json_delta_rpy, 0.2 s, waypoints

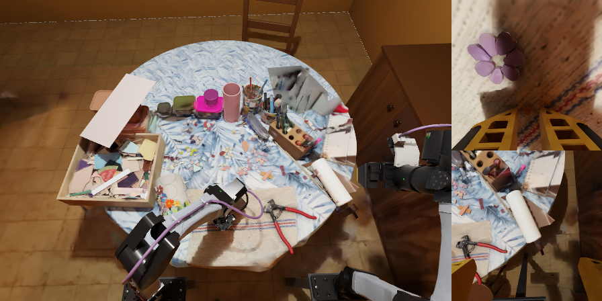R 273 -361 310, 47 -1 -88, -3 -100 -1, 93. L 226 85 18, -1 0 -100, -78 -62 1, 16. Camera 38 53 904, 48 1 -88, -2 -100 -2

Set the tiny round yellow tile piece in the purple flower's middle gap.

{"left": {"position": {"x": 0.1, "y": 0.0, "z": -0.8}, "rotation": {"roll": 0.5, "pitch": -0.1, "yaw": 0.5}, "grip": 0.00}}
